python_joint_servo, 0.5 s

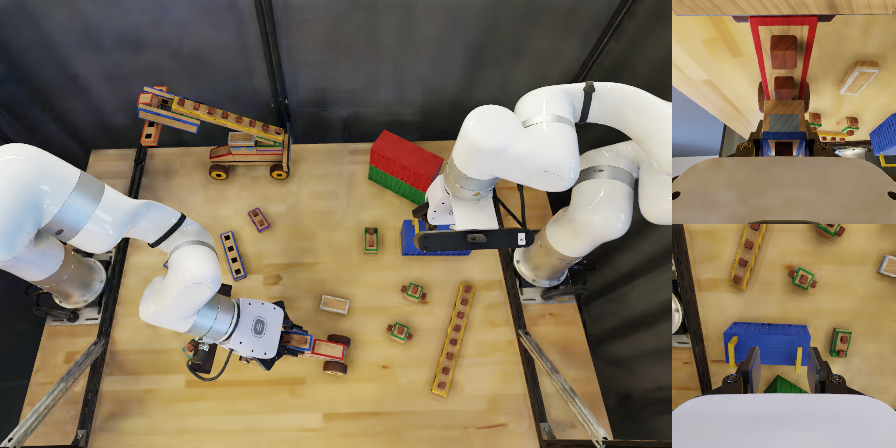R joints 159 43 -163 30 12 72 -102, 2 -271 236, 1 0 -100, 0 100 0, 42. L joints -11 12 -5 51 137 8 40, -179 23 117, -12 -70 -71, 98 -18 1, 31. Camera -350 -63 988, 44 0 -90, -4 -100 -2
right.servo_j([2.770, 0.756, -2.836, 0.516, 0.206, 1.252, -1.776])
right.gripper.move(0.042)
left.servo_j([-0.195, 0.208, -0.089, 0.893, 2.389, 0.148, 0.697])
left.gripper.move(0.031)

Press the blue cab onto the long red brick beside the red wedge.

right.gripper.move(0.043)
left.servo_j([-0.192, 0.220, -0.093, 0.887, 2.390, 0.149, 0.696])
left.gripper.move(0.019)
